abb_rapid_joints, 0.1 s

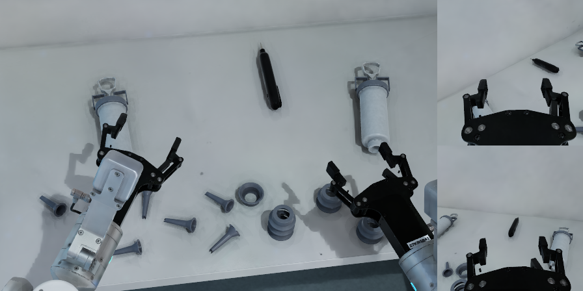R joints 0 19 -13 -101 17 3 5, 552 -161 145, 94 33 5, 33 -94 3, 71. L joints -14 25 25 -93 -11 2 -1, 597 123 168, 92 -40 6, -37 -89 -27, 71. Camera 110 57 802, 59 -4 -81, -6 -100 0
T_ROB_R: MoveAbsJ [-0.5,19.2,-12.8,-100.8,17.1,2.6,4.8], vmax, fine, tool0;
T_ROB_R: g_MoveTo 70.6;
T_ROB_L: MoveAbsJ [-13.9,24.7,24.8,-92.9,-11.1,2.0,-1.3], vmax, fine, tool0;
T_ROB_L: g_MoveTo 70.6;

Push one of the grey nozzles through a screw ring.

T_ROB_R: MoveAbsJ [-0.8,19.2,-13.2,-102.7,17.0,6.4,3.9], vmax, fine, tool0;
T_ROB_R: g_MoveTo 42.6;
T_ROB_L: MoveAbsJ [-14.3,26.2,25.0,-94.3,-10.2,5.6,-2.0], vmax, fine, tool0;
T_ROB_L: g_MoveTo 34.0;
